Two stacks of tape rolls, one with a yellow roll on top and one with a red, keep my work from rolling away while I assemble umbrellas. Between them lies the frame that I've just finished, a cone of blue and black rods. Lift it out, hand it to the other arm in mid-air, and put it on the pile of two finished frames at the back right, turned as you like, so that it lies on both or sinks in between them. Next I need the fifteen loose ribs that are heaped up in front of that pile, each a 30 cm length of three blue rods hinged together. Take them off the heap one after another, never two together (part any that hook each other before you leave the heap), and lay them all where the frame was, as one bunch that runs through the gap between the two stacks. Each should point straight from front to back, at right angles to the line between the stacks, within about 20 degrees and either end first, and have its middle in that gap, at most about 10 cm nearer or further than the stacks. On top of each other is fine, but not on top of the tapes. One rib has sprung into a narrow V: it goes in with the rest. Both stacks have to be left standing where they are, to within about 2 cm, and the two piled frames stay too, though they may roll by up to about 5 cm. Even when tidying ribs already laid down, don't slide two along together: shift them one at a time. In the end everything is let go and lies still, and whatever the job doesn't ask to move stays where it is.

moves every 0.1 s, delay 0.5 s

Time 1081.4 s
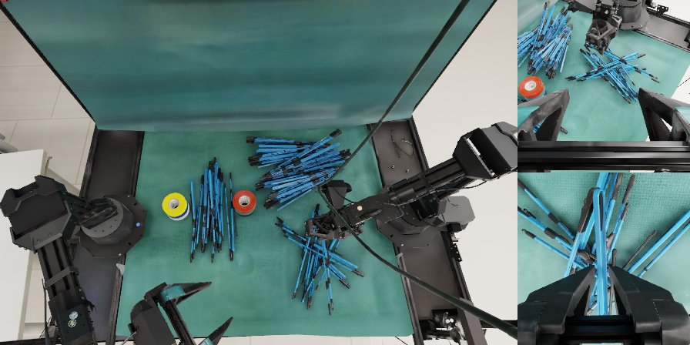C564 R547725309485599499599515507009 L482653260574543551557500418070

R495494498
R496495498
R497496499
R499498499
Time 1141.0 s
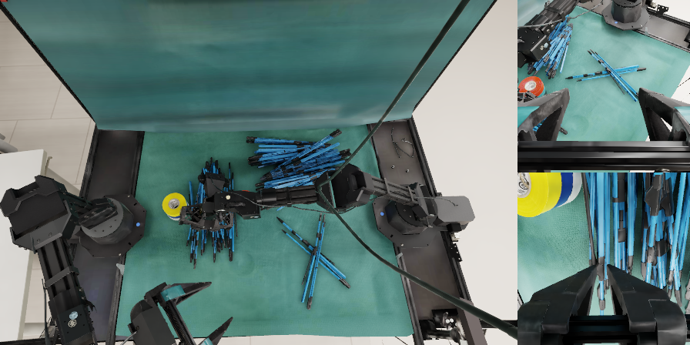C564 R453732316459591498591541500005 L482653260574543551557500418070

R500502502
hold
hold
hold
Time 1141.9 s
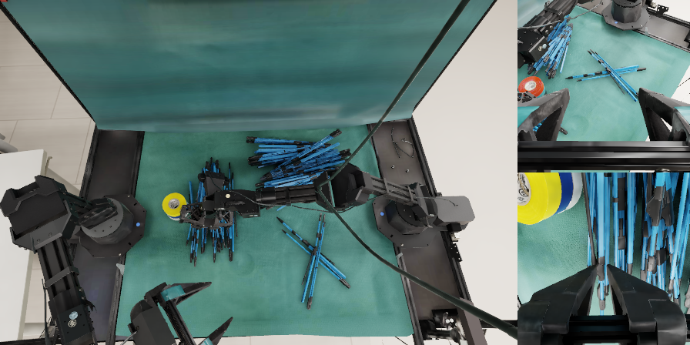C564 R452733318459591498591541501005 L482653260574543551557500418070

hold
R517485496500501498500
R534469492500502497500
R540464486501503498506
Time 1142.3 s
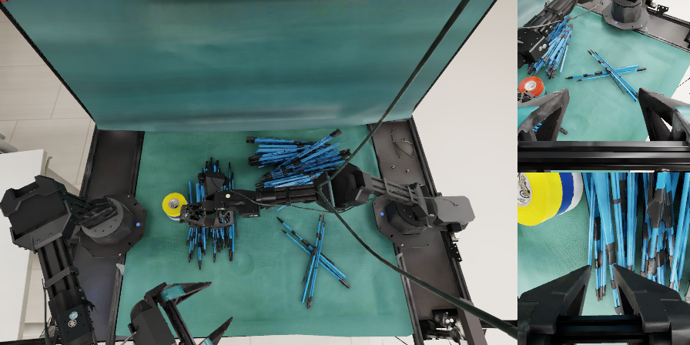C564 R452733318459591499591541501018 L482653260574543551557500418070

R538469479501502499506
R538484476501502497500
R528490480501501497500
R528490483501502497500
R532491484501503497500
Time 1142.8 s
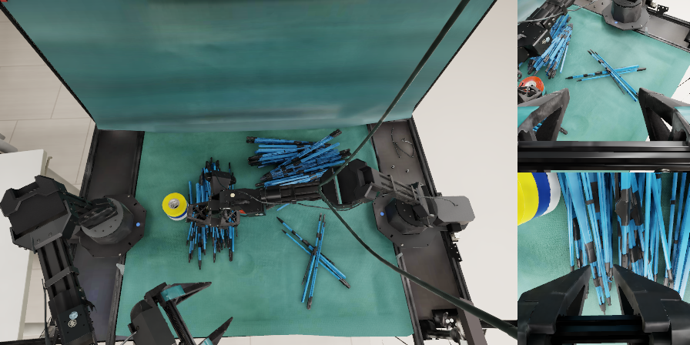C564 R462729318464593500593536498020 L482653260574543551557500418070

R537493481501503496500
R528493482
R529494483501502497508
R533495483501503496508
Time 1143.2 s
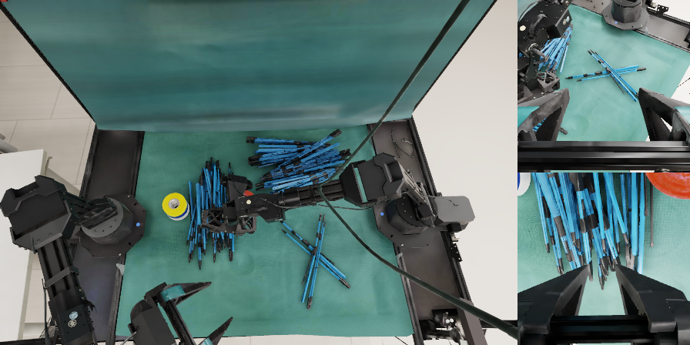C564 R474727312469595503595531497023 L482653260574543551557500418070

R538496481501503495500
R529495483500501497500
R529496483500502497500
R533497484500503496500
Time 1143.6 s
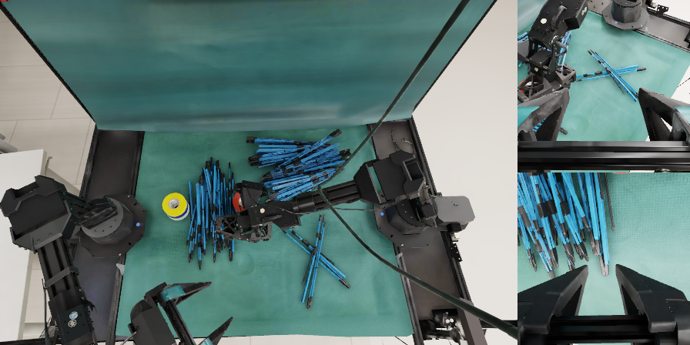C564 R485727307474596505596526493026 L482653260574543551557500418070

R538498481501503495500
R531498484501502495500
R531499484501502495507
R535500484500503495507
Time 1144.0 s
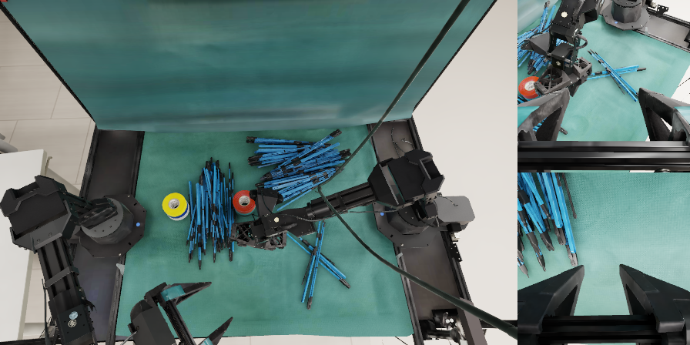C564 R496727303479598506597521490030 L482653260574543551557500418070

R539500481500504494500
R531500484500502495500
R532501484501502495505
R535502485501503495505
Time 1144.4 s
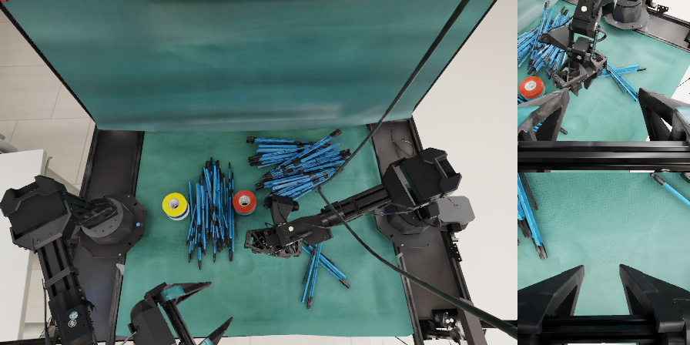C564 R507727298485599507598516487033 L482653260574543551557500418070

R539501482500503494500
R531501485500503495500
R528501487500503495500
R526503490500502495500
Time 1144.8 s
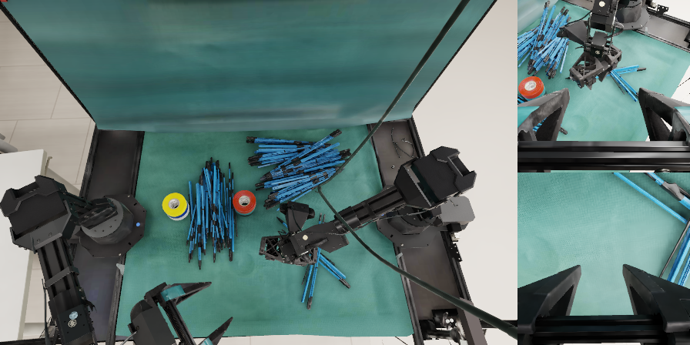C564 R519727293491599508598510483039 L482653260574543551557500418070

R524503490500502496500
R520502491501502497500
R517501493501502497500
R515502494501501497500
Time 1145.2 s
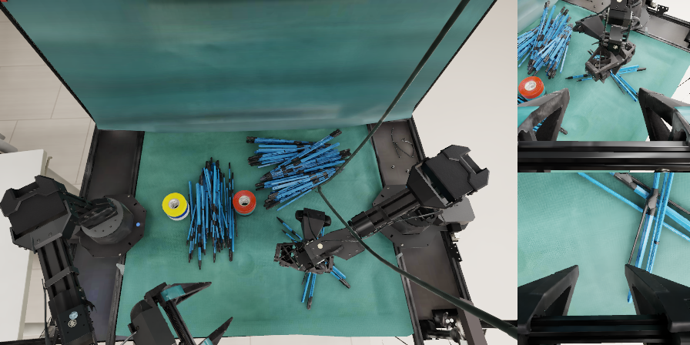C564 R529727288496600508598505479041 L482653260574543551557500418070

R513502495500501497500
R513502495500501497500
R512502496
R513502495501501497500
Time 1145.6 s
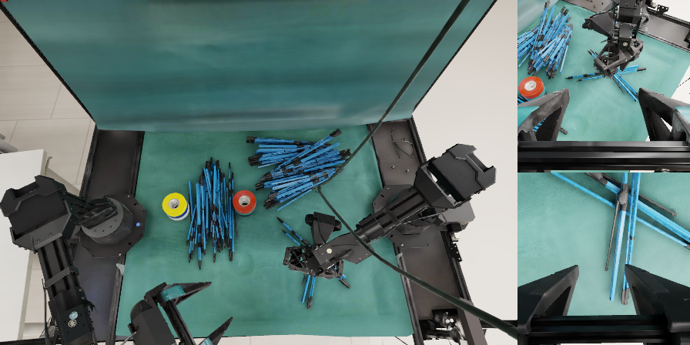C564 R536727286499600508597502477041 L482653260574543551557500418070

R511502496
R508502497
R505502499
R505502499
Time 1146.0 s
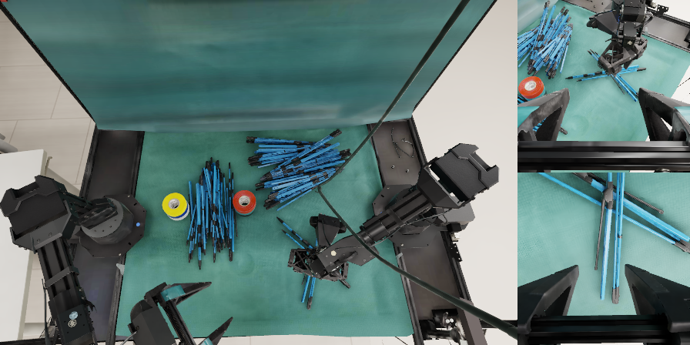C564 R538727285501600508597501476041 L482653260574543551557500418070

R505502499
R505502499
R504501499
R502501500
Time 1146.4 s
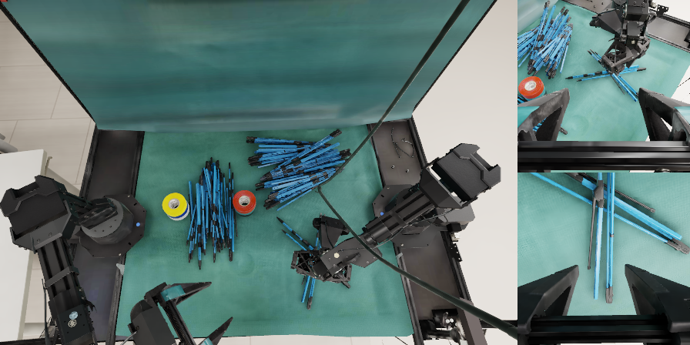C564 R540727284502600508597500476041 L482653260574543551557500418070

hold
hold
hold
R499515500499501500500
R499526500
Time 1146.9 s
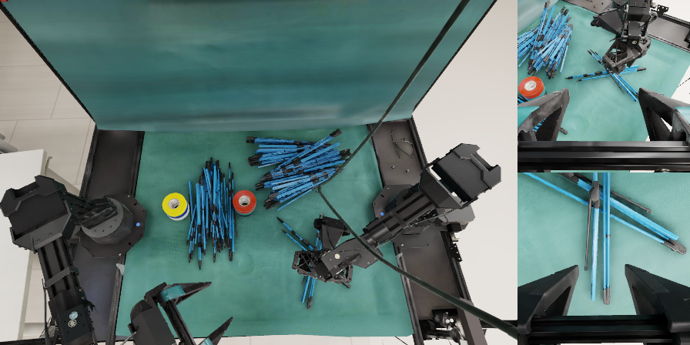C564 R541728284503600509597499476041 L482653260574543551557500418070

R498531500
R498522501499501500500
R499519502
R499518503
R500519504
R499516504
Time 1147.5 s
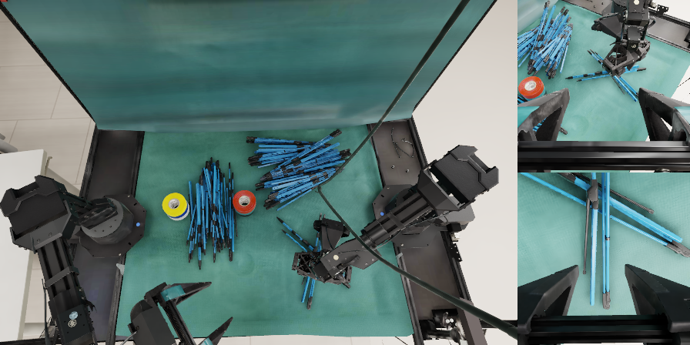C564 R541733283503600508597499475041 L482653260574543551557500418070

R499514504
R499512504
R500512504
R499512504
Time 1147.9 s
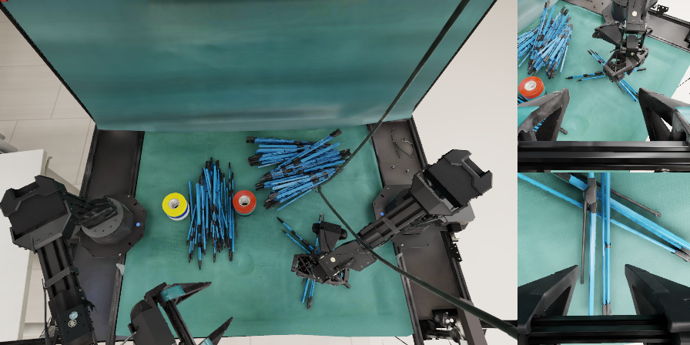C564 R541739283502600507597499475041 L482653260574543551557500418070

R499512504
R499509504
R499506504
R500504504
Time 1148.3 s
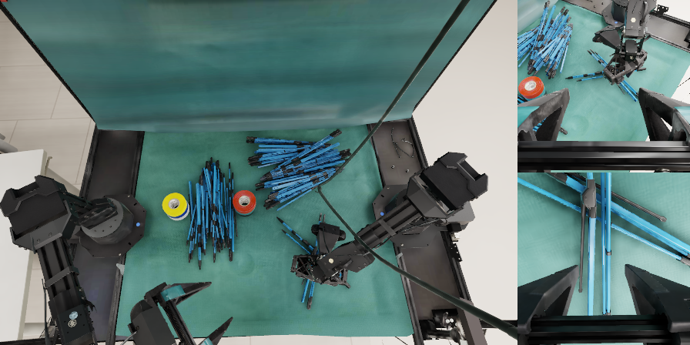C564 R541742283502600507597499475041 L482653260574543551557500418070

R500503504
R499503503
R499503503
R499503503
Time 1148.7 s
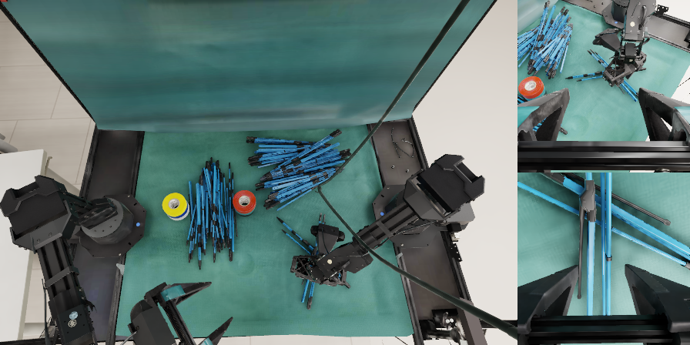C564 R541744283502600506597499475041 L482653260574543551557500418070

R499501502
hold
hold
hold
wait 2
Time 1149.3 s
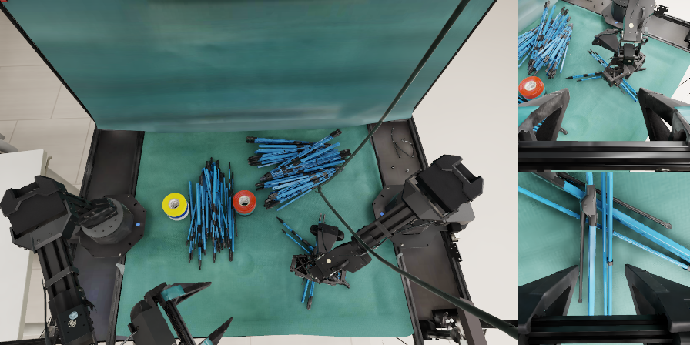C564 R541745284503600507597499475041 L482653260574543551557500418070

hold
R500500500500500500460
R500500500500500500460
R500500500500500500474
R500500500500500500480
R500500500500500500480
R500500500500500500480
R500488499
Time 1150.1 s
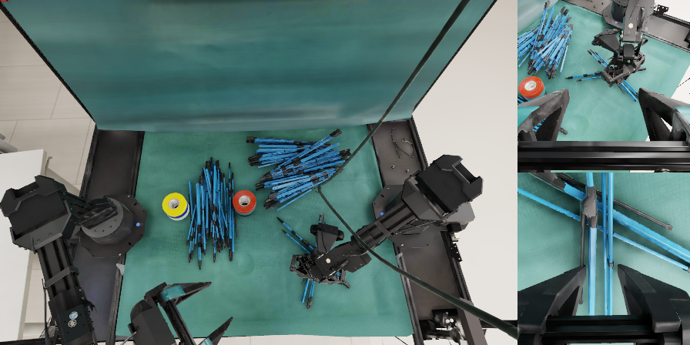C564 R541745284503600507597499475020 L482653260574543551557500418070

R500477499500499501490
R498460498495499503490
R495447496490499505490
R494460496492500504490
R495478498495501503490
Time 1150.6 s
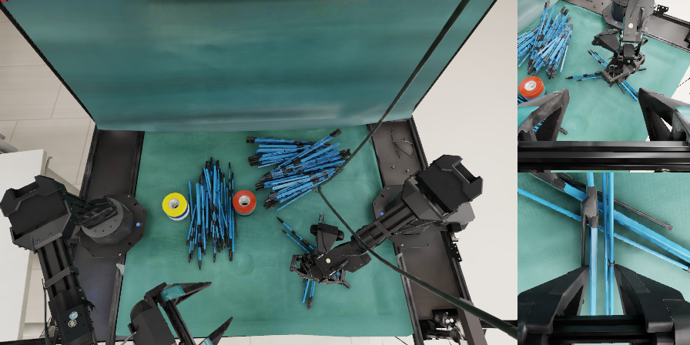C564 R542745284504600508597498475020 L482653260574543551557500418070

R496491498498500502490
R496493497
R497494497
R496494498
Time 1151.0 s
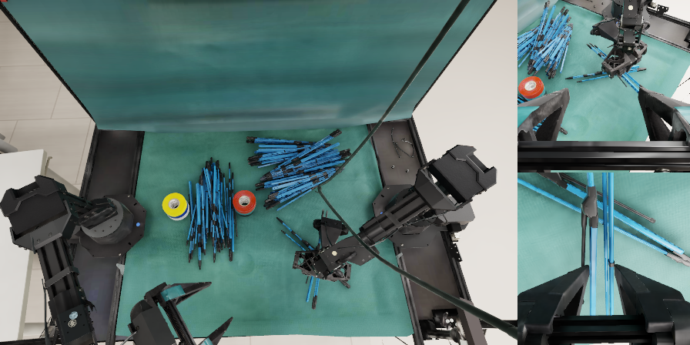C564 R542732284502600501597498476020 L482653260574543551557500418070

R497495498
R498498498
R499499499
hold
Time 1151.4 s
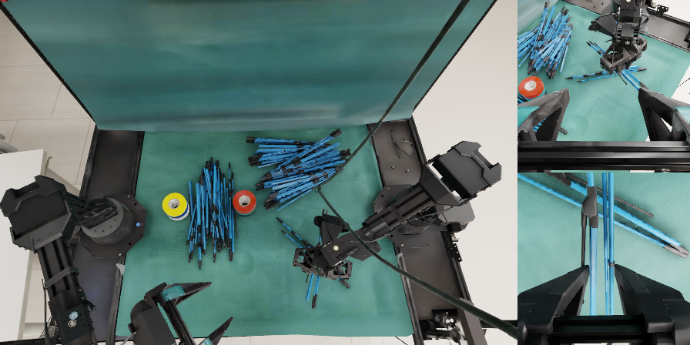C564 R542731284502600500597498475020 L482653260574543551557500418070

hold
hold
hold
hold
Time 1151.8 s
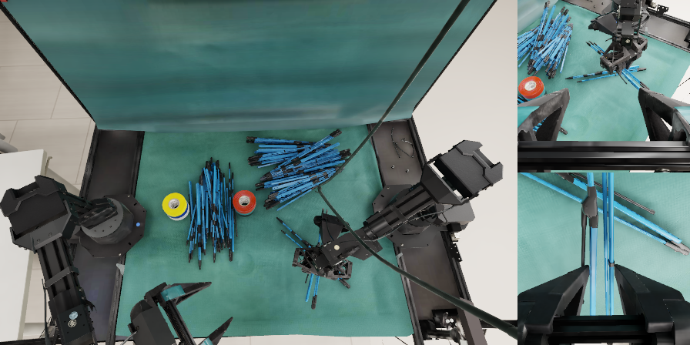C564 R541730284501600500597499475020 L482653260574543551557500418070

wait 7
R488494506500499501490
R475487511501498503490
R467483517502498504490
R477491514
R477491514502499501490
R473489514502498502490
R467486518502497503490
R476491514
R475493514501499502490
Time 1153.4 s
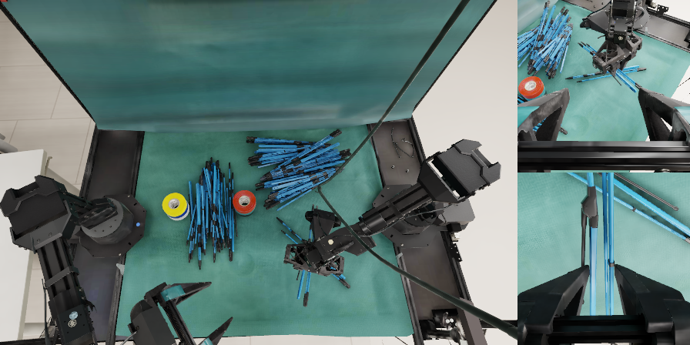C564 R532725287496600500597504478020 L482653260574543551557500418070

R471492514501498502490
R465490517502497503490
R462494521502498503490
R461498521502497504490
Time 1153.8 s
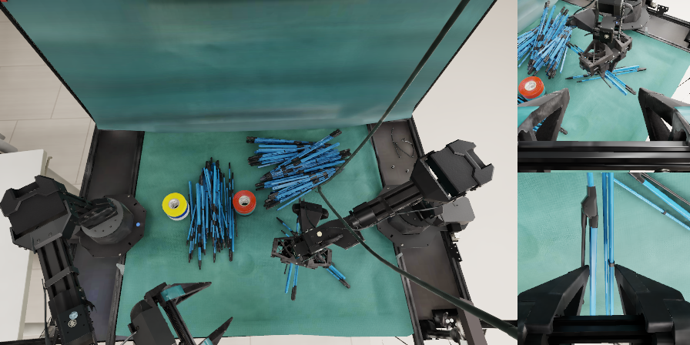C564 R522720291492600500598508482020 L482653260574543551557500418070

R461501521502497504490
R474502514501498502490
R474502514501498503490
R468501516501497504490
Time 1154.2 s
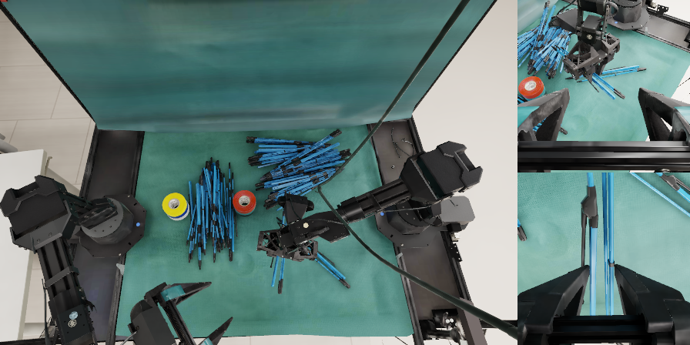C564 R510716296488599501598512486020 L482653260574543551557500418070

R462502518501497504490
R473501515501499503490
R474502515501499503490
R469503516501498504490
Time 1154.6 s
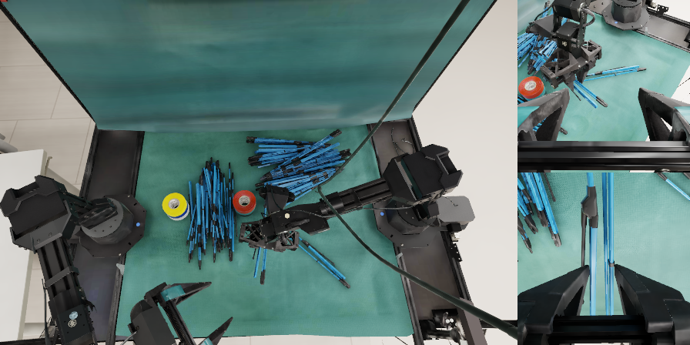C564 R501717300485599502598515489020 L482653260574543551557500418070

R462503518501497505490
R474502515501498503490
R474503516501498503490
R469504516501498504490
